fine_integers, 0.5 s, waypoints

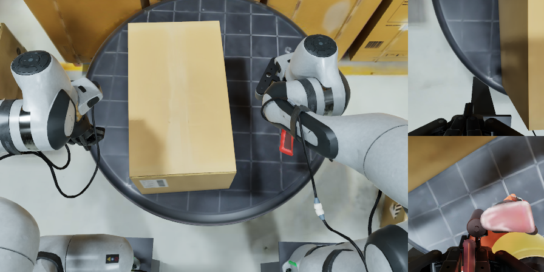R 430 -196 186, -1 3 -100, 91 -42 -2, 16. L 286 338 271, -10 -1 -99, 0 -100 1, 0. Camera -15 32 1179, 35 0 -94, 3 -100 1
42985,-19643,18570,-26239,-16712,-181,1557,28640,33832,27088,31249,0,-1645,3

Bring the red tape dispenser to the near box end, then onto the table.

44747,-24128,6145,-26193,-17319,6,35,28641,33832,27086,31244,-1,-1637,25
